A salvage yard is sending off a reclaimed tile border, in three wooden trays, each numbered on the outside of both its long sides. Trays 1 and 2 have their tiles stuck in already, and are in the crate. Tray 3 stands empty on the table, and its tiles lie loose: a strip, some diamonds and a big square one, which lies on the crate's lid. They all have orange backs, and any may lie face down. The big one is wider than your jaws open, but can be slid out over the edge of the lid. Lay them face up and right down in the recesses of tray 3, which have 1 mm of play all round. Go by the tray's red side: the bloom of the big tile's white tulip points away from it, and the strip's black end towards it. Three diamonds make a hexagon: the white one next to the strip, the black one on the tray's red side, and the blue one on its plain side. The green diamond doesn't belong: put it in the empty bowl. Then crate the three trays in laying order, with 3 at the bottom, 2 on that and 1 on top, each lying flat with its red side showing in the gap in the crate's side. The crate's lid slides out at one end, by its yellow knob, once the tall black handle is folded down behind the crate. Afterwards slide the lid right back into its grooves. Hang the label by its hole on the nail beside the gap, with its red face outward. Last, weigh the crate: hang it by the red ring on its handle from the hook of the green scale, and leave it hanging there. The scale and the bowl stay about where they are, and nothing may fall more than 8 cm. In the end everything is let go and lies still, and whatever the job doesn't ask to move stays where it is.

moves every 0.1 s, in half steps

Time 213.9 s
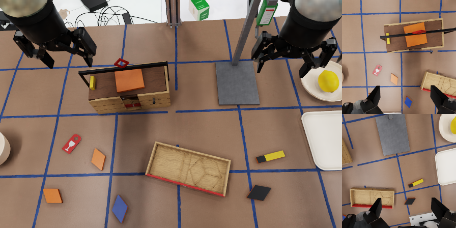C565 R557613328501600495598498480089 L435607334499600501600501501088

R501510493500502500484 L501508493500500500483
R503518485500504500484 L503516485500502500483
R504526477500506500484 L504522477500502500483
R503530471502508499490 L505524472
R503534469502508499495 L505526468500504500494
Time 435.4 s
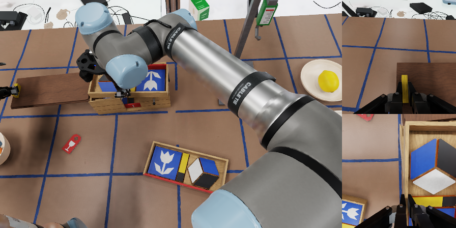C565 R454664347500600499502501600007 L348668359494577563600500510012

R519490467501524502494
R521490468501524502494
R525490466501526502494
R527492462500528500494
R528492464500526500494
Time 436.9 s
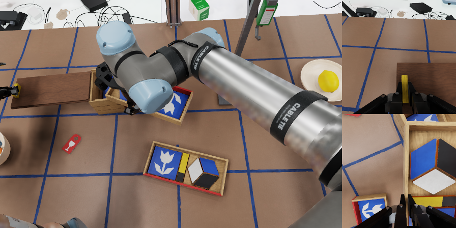C565 R468664333500600499538501592007 L348668359494577563600500510012

R544494476500520500494
R544494476503520501494
R542494477503520501494
R545494478503518501494
R546492480501518502494
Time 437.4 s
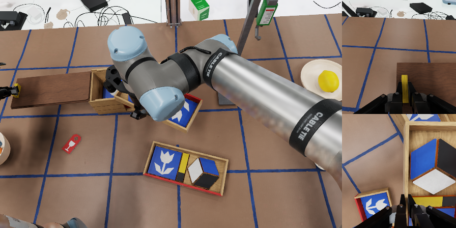C565 R474664329500600499547500588007 L348668359494577563600500510012

R546492480500516500494
R546492480500516500494
R546494480500516500494
R546494480501516502494
R547494481501518502494
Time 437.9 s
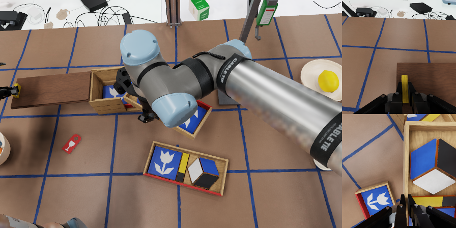C565 R481663325500600499554501584007 L348668359494577563600500510012

R545494482503516501494
R545494482503516501494
R545494482503514501494
R548494483500514500494
R548494483500514500494
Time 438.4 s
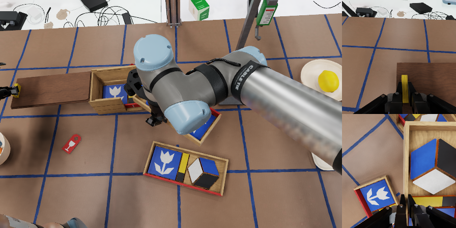C565 R487663323500600500561500579007 L348668359494577563600500510012

R548494483500516500494
R548494483501516502494
R548496483501516502494
R543496483501514502494
R544496485501512502494
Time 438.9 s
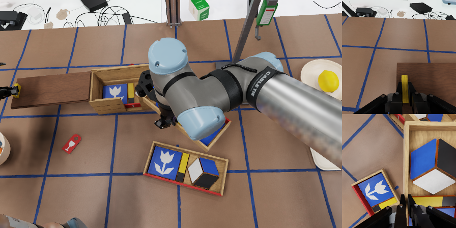C565 R494663320500600499567501574007 L348668359494577563600500510012

R544496485502512499494
R544494485502512499494
R547494486502512499494
R549494485500514500494
R549494485501514502494
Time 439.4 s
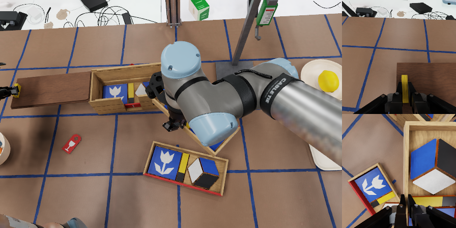C565 R501663317500600499571500570007 L348668359494577563600500510012

R549496485501514502494
R549496485501514502494
R539496488501510502494
R539496488501510502494
R539496488500510500494
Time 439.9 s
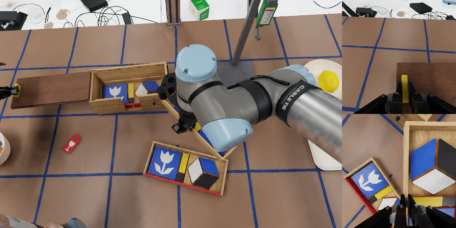C565 R507663315500600499575501566007 L348668359494577563600500510012

R543496488502510499494
R547496486502512499494
R550496487502512499494
R550496487503512501494
R550496487501512502494
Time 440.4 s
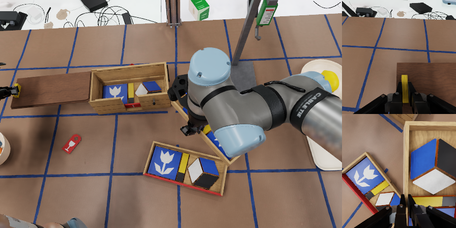C565 R514663313500600499579500561007 L348668359494577563600500510012

R545496487501510502494
R545496487501510502494
R545496487500510500494
R548496488500512500494
R548496488500512500494
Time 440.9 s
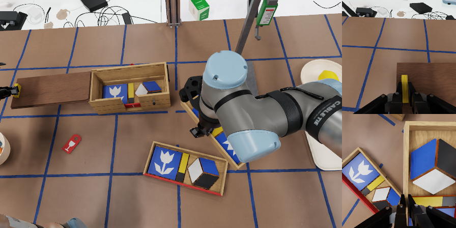C565 R520663311500600499582500558007 L348668359494577563600500510012

R550496487500512500494
R550496487500512500494
R550496487503510501494
R550496487503510501494
R550496487503510501494
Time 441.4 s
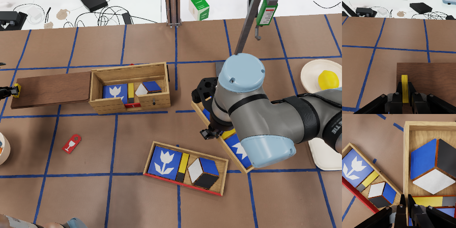C565 R528663309500600499585500552007 L348668359494577563600500510012

R550496487500510500494
R550498487500510500494
R550498487500510500494
R550498487500510500494
R550498487500510500494
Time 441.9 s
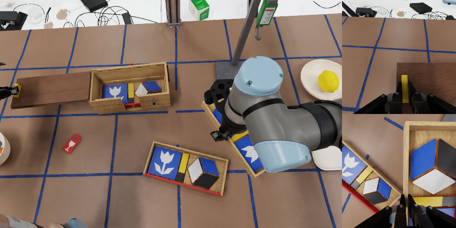C565 R534663307500600499588500548007 L348668359494577563600500510012

R550498487500510500494
R550498487500510500494
R542498489501508502494
R542498489503508501494
R542500489503508501494
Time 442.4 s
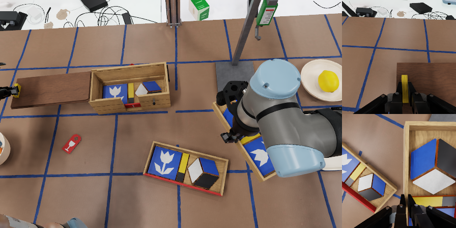C565 R542663305500600499590500544007 L348668359494577563600500510012

R544502489502510499494
R546502488500510500494
R548502488500510500494
R550502487500510500494
R548504488500510500494
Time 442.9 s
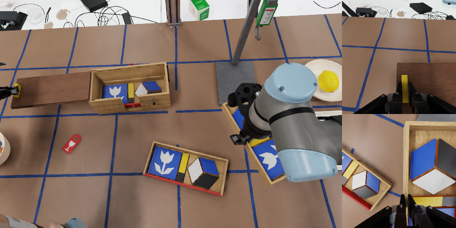C565 R548663303500600499592500539007 L348668359494577563600500510012

R540514490500508500494
R530524493
R522534495
R516540496
R514544497503502501494
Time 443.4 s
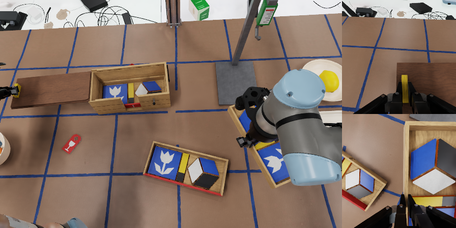C565 R553667302500600499593500536007 L348668359494577563600500510012

R512544498
R511544499
R506546499
R504546500
R502548499
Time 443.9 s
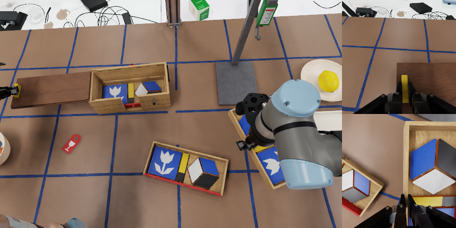C565 R554674302500600500593500536007 L348668359494577563600500510012

R502548499
R502548499
R502544499
R502542499
R500540500
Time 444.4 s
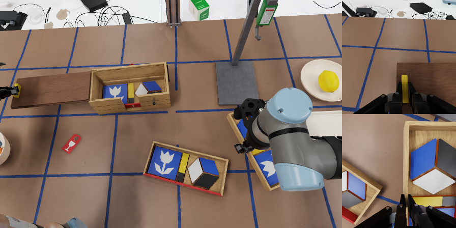C565 R554681302500600500593500536007 L348668359494577563600500510012

R501538502
R501534502
R501532502
R500528500
R502526499
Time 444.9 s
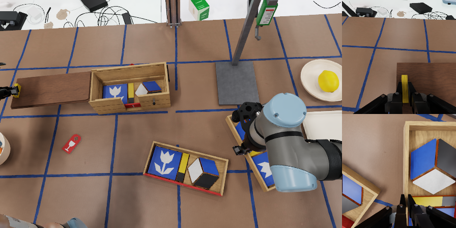C565 R554687302500600500593500536007 L348668359494577563600500510012

R502524499
R502522499
R501520502
R501516502
R501514502
